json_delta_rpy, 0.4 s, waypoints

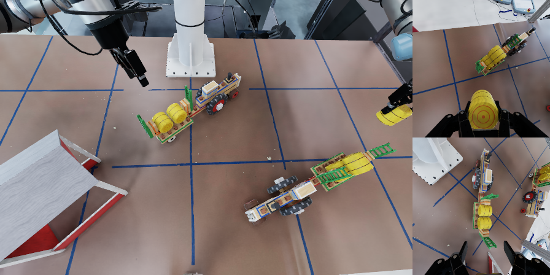R 413 -158 287, 23 25 -94, 71 61 34, 84. L 528 669 248, 13 -15 -98, -27 -96 11, 61. Camera 803 5 700, -42 7 -90, 6 100 5

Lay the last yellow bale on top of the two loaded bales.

{"right": {"position": {"x": -6.9, "y": 112.5, "z": 71.0}, "rotation": {"roll": -2.6, "pitch": -13.0, "yaw": 43.3}}, "left": {"position": {"x": -24.5, "y": -139.7, "z": 105.5}, "rotation": {"roll": -7.8, "pitch": -12.7, "yaw": -18.0}, "grip": 0.58}}
